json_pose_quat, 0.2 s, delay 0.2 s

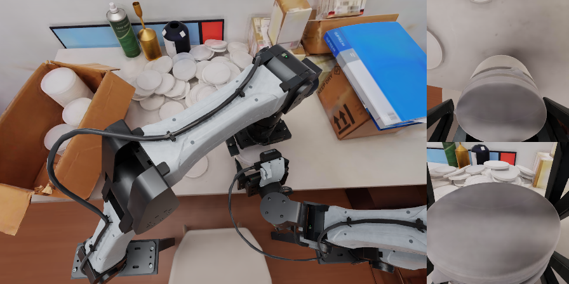R 228 -54 76, 93 25 -28, 27 -96 3, 88. L 246 -44 123, -3 1 -100, 26 -97 -2, 97. Camera 57 64 590, 40 -2 -92, -5 -100 1
{"right": {"position": [0.228, -0.054, 0.076], "rotation": [0.068, -0.791, -0.116, -0.597], "gripper": 0.088}, "left": {"position": [0.246, -0.044, 0.123], "rotation": [0.006, -0.991, -0.129, 0.015], "gripper": 0.097}}

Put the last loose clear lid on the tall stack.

{"right": {"position": [0.230, -0.047, 0.094], "rotation": [0.083, -0.785, -0.105, -0.604], "gripper": 0.076}, "left": {"position": [0.246, -0.043, 0.125], "rotation": [-0.001, -0.991, -0.132, 0.015], "gripper": 0.098}}
